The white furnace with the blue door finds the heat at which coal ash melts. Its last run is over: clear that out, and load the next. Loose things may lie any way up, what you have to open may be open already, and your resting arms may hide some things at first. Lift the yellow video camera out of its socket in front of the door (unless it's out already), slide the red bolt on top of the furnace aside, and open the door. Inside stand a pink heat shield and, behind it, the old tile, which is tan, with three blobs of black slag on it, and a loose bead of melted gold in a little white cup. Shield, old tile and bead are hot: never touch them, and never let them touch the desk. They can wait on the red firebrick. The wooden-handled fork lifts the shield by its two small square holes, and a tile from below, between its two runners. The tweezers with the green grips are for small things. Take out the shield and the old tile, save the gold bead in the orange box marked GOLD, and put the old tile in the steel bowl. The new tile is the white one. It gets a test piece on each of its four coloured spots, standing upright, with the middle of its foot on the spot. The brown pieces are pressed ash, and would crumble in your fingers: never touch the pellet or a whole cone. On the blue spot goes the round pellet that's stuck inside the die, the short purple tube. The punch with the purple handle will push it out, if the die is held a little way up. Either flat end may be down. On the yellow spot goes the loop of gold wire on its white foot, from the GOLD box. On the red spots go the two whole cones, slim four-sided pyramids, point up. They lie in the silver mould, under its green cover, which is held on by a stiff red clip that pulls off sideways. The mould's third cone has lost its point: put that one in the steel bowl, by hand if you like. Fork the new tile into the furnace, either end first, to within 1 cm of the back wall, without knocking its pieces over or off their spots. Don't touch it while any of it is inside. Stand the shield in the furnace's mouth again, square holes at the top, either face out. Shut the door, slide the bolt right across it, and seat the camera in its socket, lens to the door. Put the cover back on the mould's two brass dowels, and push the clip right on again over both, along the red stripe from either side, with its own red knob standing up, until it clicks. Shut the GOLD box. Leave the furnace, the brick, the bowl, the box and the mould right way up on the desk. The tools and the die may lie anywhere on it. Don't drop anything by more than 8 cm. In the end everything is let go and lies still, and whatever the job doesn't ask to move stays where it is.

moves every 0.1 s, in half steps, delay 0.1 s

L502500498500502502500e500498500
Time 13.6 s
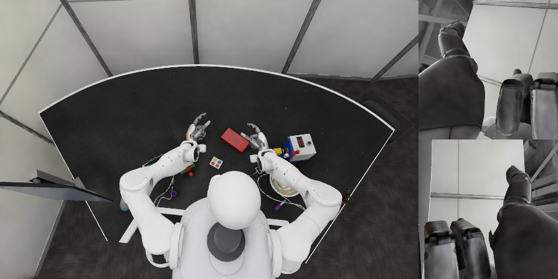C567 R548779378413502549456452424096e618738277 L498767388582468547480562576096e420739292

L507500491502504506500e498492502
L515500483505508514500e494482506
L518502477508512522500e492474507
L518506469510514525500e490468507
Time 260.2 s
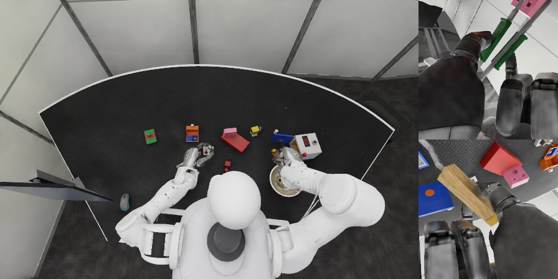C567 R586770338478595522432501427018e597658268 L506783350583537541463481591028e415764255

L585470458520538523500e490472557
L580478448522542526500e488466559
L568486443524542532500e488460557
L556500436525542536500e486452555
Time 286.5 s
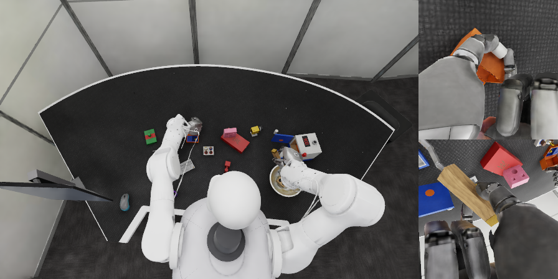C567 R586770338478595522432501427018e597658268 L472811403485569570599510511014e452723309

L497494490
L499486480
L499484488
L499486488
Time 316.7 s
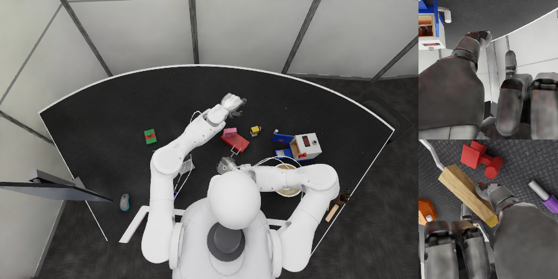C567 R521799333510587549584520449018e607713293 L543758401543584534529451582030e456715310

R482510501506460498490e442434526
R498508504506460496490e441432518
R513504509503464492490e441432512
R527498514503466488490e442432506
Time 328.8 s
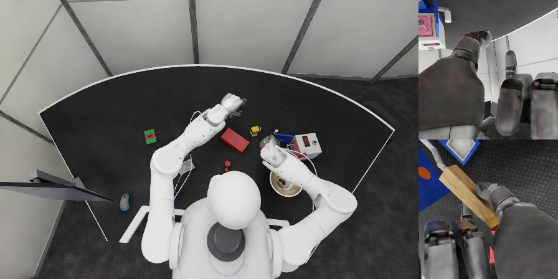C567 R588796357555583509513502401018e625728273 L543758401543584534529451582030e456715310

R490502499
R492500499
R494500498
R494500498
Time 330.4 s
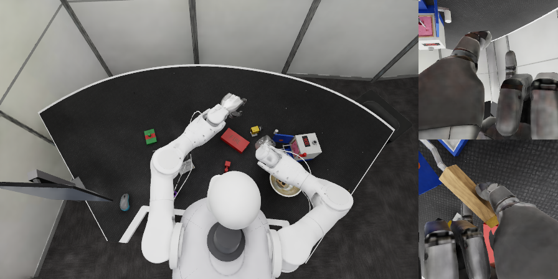C567 R582796356555583509513502401018e623729276 L543758401543584534529451582030e456715310

R490506495500494500490e498498502
R457518483502482498490e495498508
R419532466504464494490e487498517
R390544444504450494490e482496523
R378552419502442496490e480492528
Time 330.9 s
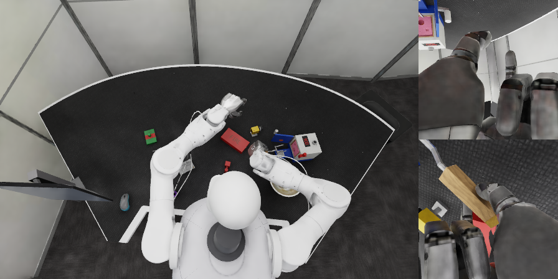C567 R570801350554582521532502405018e621729278 L543758401543584534529451582030e456715310

R380554398500440498490e478490528
R395550383496442502490e480490526
R415540384494450504490e481488521
R443528404494462502490e485490517
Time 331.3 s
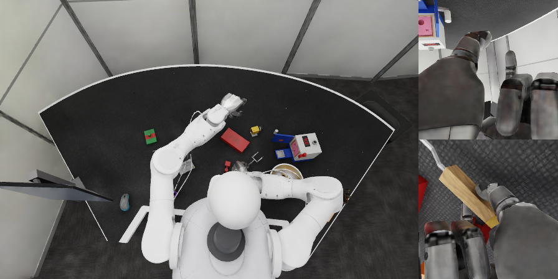C567 R544813324539582542572501431018e617727283 L543758401543584534529451582030e456715310

R470516440496476502490e493494509
R488504479498490502490e498496502
hold
hold
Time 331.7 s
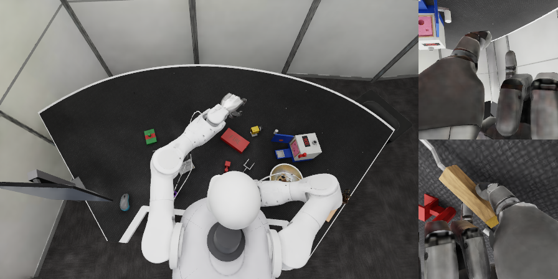C567 R540815317533584544579501439018e615726285 L543758401543584534529451582030e456715310

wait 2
R500506502
R500510502
R500512500
R500514500
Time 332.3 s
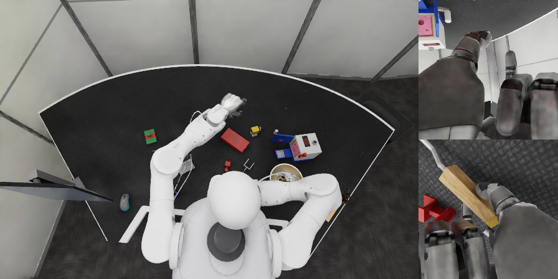C567 R540816317533584544579501439018e615726285 L543758401543584534529451582030e456715310

R500516500
R500516500
R500510500e491494511
R500506500e491492511
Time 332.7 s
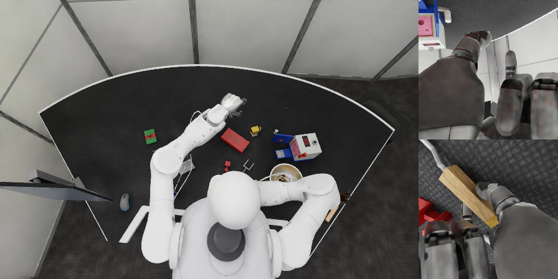C567 R540820317533584544579501439018e614728286 L543758401543584534529451582030e456715310

hold
hold
R500502500500500500521
R500502500500500500521
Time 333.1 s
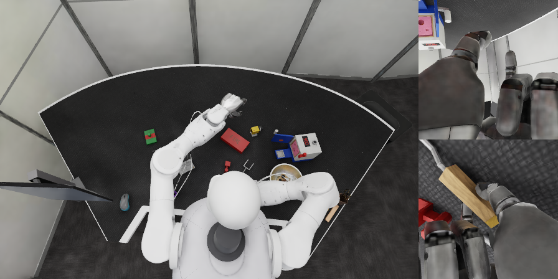C567 R540820318533583544579501439020e613727287 L543758401543584534529451582030e456715310

R500500500500500500515
hold
hold
hold
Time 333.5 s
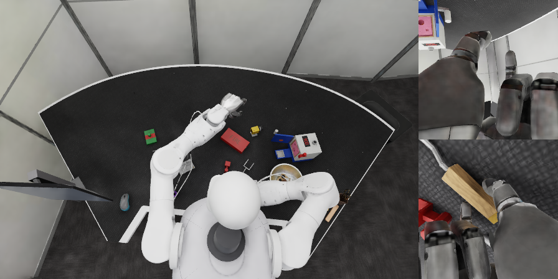C567 R540820317533583544579501439034e613727287 L543758401543584534529451582030e456715310

hold
R498488496
R496478494
R496474496
R496474494
R498474494
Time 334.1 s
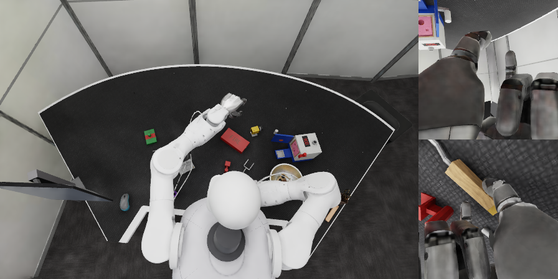C567 R539816316533584544579501439034e614725287 L543758401543584534529451582030e456715310

R498472494
R496472494
R496480496
R500492498
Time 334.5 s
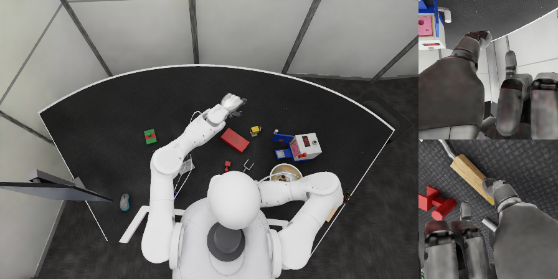C567 R538810315533584544579501439034e615723286 L543758401543584534529451582030e456715310

hold
hold
hold
R505500508e500498500
R518504529502504494500e500494502
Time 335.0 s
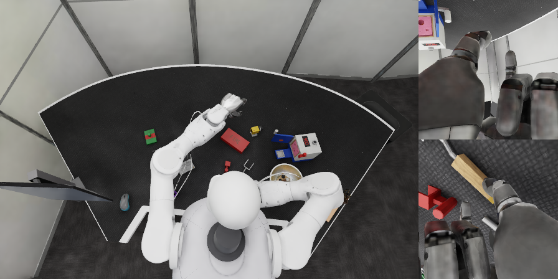C567 R538810315533584544579501439034e615722286 L543758401543584534529451582030e456715310

R538506555501508488500e498490504
R556504578499512484500e498484504
R573498599497518480500e496480506
R588488608495522480500e496478506
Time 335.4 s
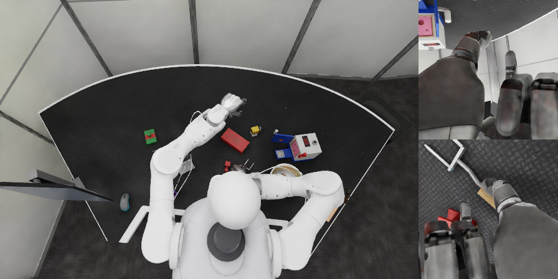C567 R548811329544580541574493433034e615720287 L543758401543584534529451582030e456715310

R599474615495528482500e496474506
R607458619495532484500e494472506
R610442612493534488500e494470506
R609430600492536495500e494470504
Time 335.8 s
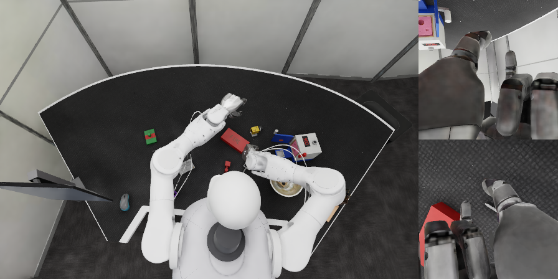C567 R570804354562575525556481420034e614714288 L543758401543584534529451582030e456715310

R603418589494536500500e496470502
R592414574494536506500e496470502
R585410560495534512500e494470502
R572412547497530514500e496474500
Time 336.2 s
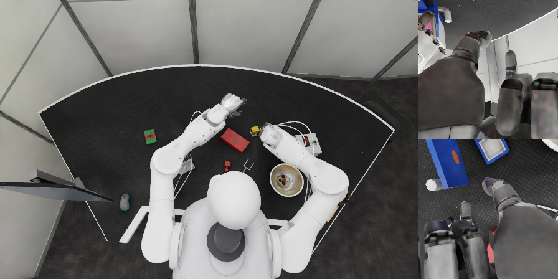C567 R592786371564577504533477408034e612708289 L543758401543584534529451582030e456715310

R557422534497526514500e496478500
R542436523499520514500e496482500
R529450516501514510500e498486498
R517472507498508506500e498492500
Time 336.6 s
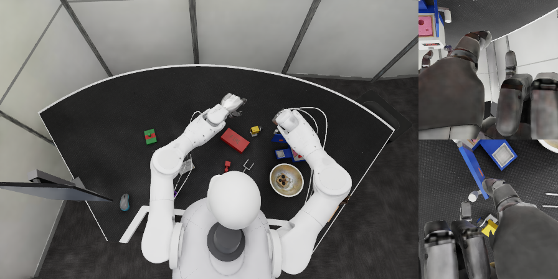C567 R604769378555583491518478404034e612703289 L543758401543584534529451582030e456715310

R504492502e500498500
hold
hold
hold
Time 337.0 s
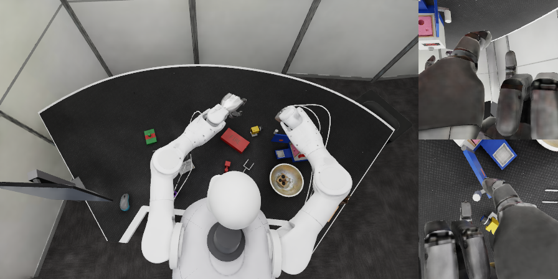C567 R605768379553584490517478404034e611703289 L543758401543584534529451582030e456715310

hold
R504514502e496504504
R515548509494502502500e479512518
R525580518492502505500e458524533
R530586528e449532538
R531570536502500498500e445536538
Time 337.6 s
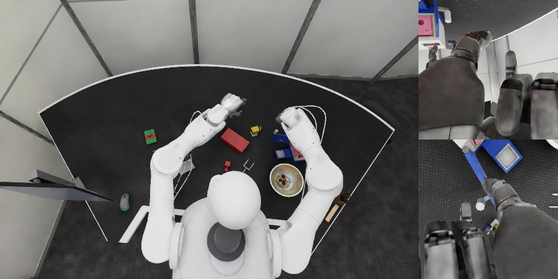C567 R609780382552584487516475404034e606706293 L543758401543584534529451582030e456715310

R521542537508498495500e450530530
R510520527506496498500e469518516
R505506512e486510507
hold
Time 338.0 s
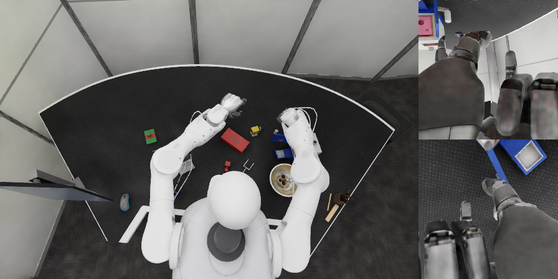C567 R614788388554584490517478404034e597712299 L543758401543584534529451582030e456715310

hold
hold
hold
R498504500500500500465
R498508500500500500465
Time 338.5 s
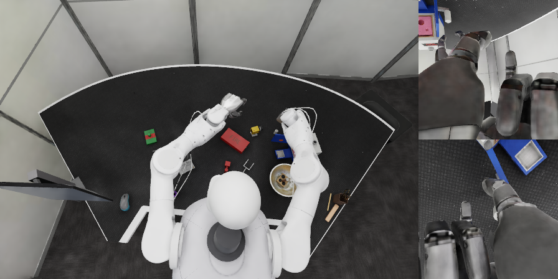C567 R613788388554584490517478404021e597712299 L543758401543584534529451582030e456715310

R500510498500500500495
R500510498
R500518496
R498524494
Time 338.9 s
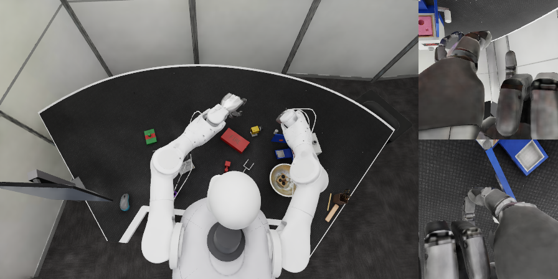C567 R613791387554584490517478404000e597713299 L543758401543584534529451582030e456715310

R498528494
R500522496
R499510490
R497502484
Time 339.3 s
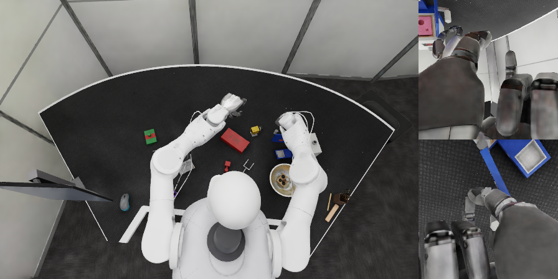C567 R613795386554584490517478404000e598714298 L543758401543584534529451582030e456715310

R495500480500488500500
R488500477500474500500
R490498477500470500500
R492498474500470500500
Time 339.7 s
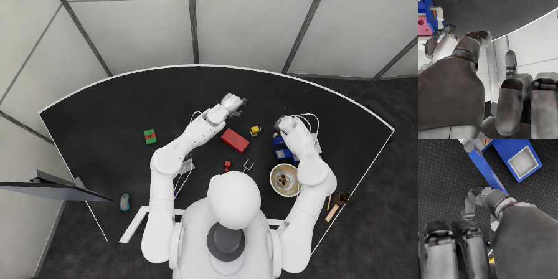C567 R611795382554584497529478407000e603710295 L543758401543584534529451582030e456715310

R494500472500470500500
R496500472500468500500
R500500472500468500500
R504500474500470500500
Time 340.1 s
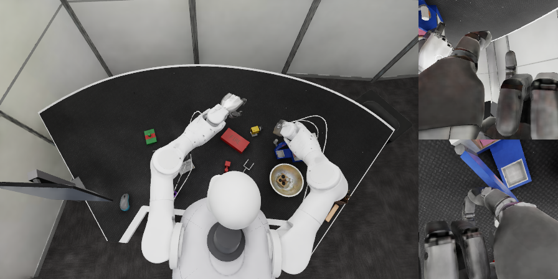C567 R610795376554584510550478416000e610705290 L543758401543584534529451582030e456715310

R506500473498470500500
R508500473498470500500
R512502473500470500500
R514500475500472500500
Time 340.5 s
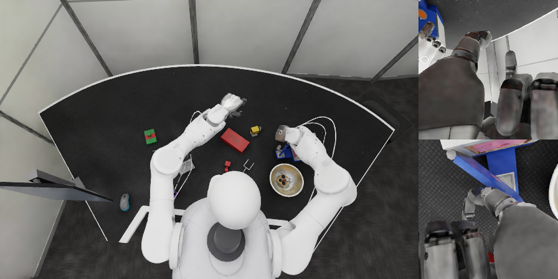C567 R611795371550584522568478430000e614702286 L543758401543584534529451582030e456715310

R516500477500470500500e505482490
R519502479500470500500e500480494
R519500483500470500500
R521500484498470500500
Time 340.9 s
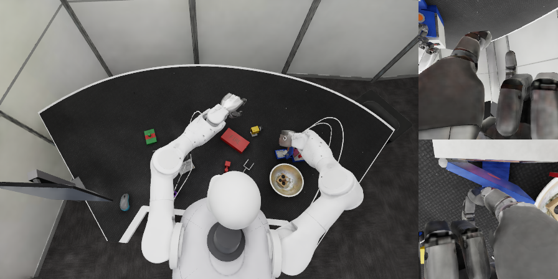C567 R615795367543584533582478447000e616699283 L543758401543584534529451582030e456715310

R515502491498482500500
R510502495500490500500e485486511
R512502493500486500500e479482516
R512498495500484500500
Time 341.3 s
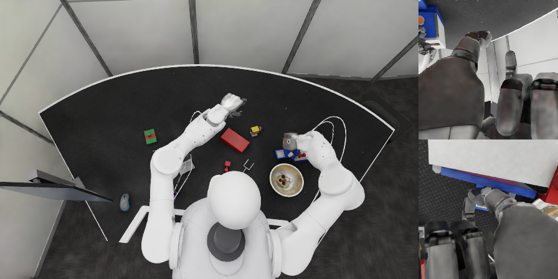C567 R618795365538584538589478459000e616698283 L543758401543584534529451582030e456715310

R514500497500486500500
R508500497500492498500
R506502498e492494505
R500502498e489490509
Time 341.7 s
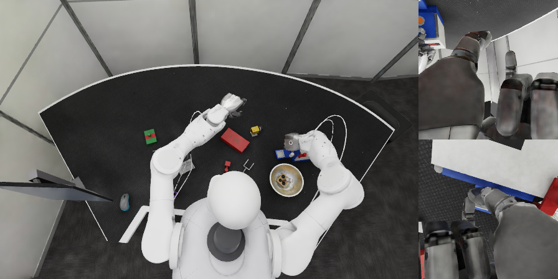C567 R619795364534584542592479467000e615697284 L543758401543584534529451582030e456715310

R494502496
R492502497
R492488499
R494476498
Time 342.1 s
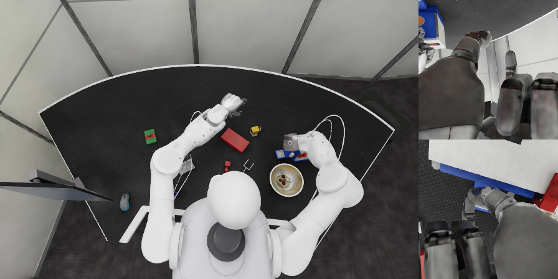C567 R618795364535584542592478466000e613695285 L543758401543584534529451582030e456715310

R494474498e486472501
R492474499e482472503
R490476501
R498488498
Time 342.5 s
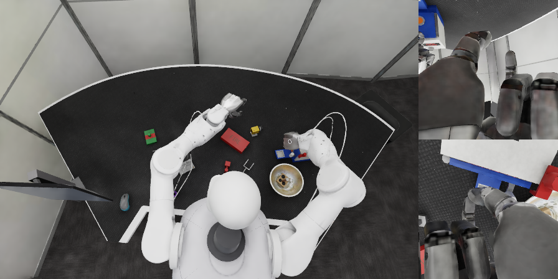C567 R616789364535584542592478466000e612690285 L543758401543584534529451582030e456715310

hold
hold
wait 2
R500500500502504502500e502500498
R498496500506516506500e505492492
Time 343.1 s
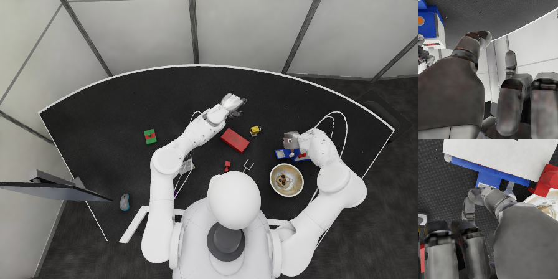C567 R616788363536584542591478466000e612689284 L543758401543584534529451582030e456715310

R500490498513532507500e509482481
R506486494519546509500e514474473
R513484485523554508500e518470465
R522484474522558504500e519470461
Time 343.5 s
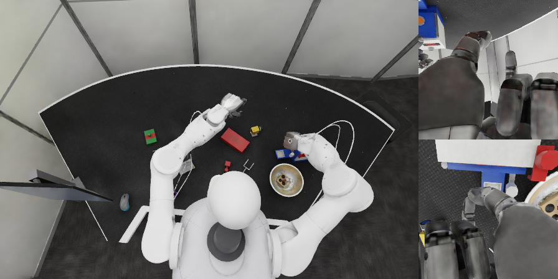C567 R617786362542581540580488441000e614685279 L543758401543584534529451582030e456715310

R529482462520558501500e519472457
R530482450518556495500e517474457
R530482444515550491500e515478459
R526484444511540491500e514484465
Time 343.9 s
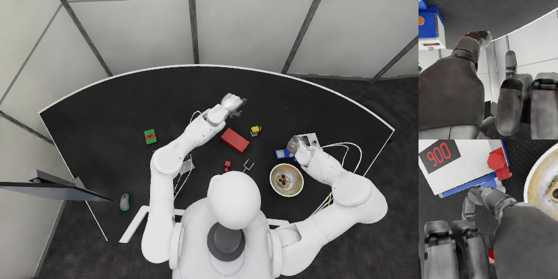C567 R623783353559575530547498412000e618679271 L543758401543584534529451582030e456715310

R517488453507528491500e510488473
R510492469504516494500e507494483
R505498488502506498500e504498494
hold
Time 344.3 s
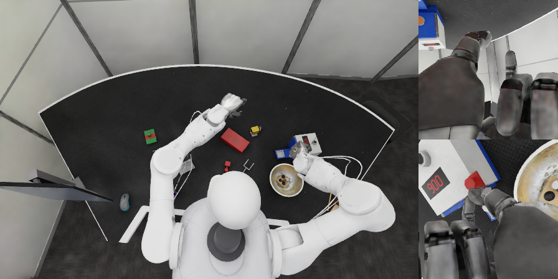C567 R626781345567571522531500405000e619677266 L543758401543584534529451582030e456715310

hold
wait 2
R500500500500500500532
R500500500500500500532
R500502502500500500520
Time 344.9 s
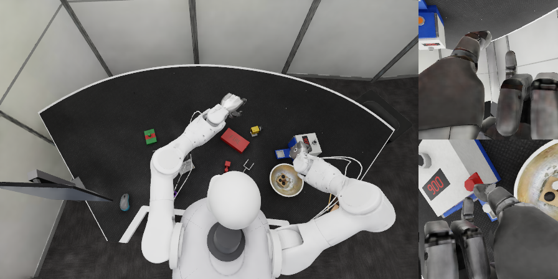C567 R626781344567571522531500405019e620677266 L543758401543584534529451582030e456715310

hold
R504506502
R510510503
R512514505
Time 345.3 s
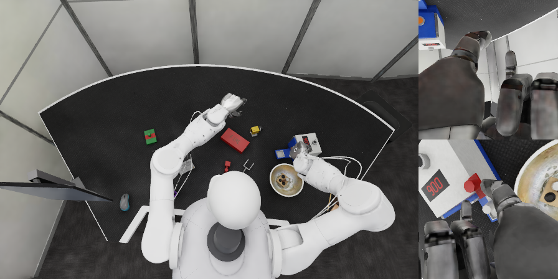C567 R627782345567571522531500405029e620678266 L543758401543584534529451582030e456715310

R514514505e512520501
R514516505e514520499
R514516503
R508510501500500500476
